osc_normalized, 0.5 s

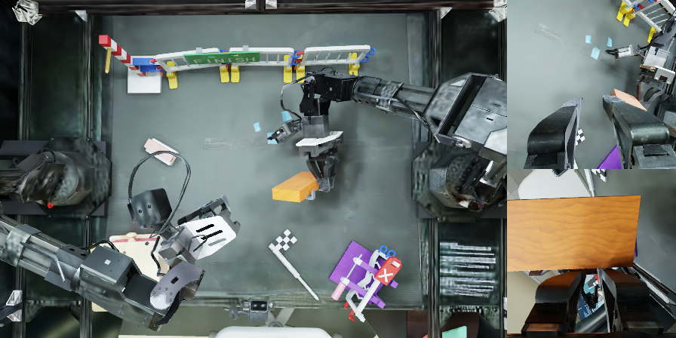R -12 -147 122, -96 -10 -25, 27 -56 -78, 11. L -42 74 249, 56 -20 -80, 38 -80 47, 19. Camera 8 -8 853, 2 3 -100, 0 -100 -3

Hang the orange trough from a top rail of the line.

[-0.076, 0.162, 0.002, 0.049, 0.306, -0.013, 1.00, -0.141, -0.218, -0.238, 0.100, -0.212, -0.137, 0.37]
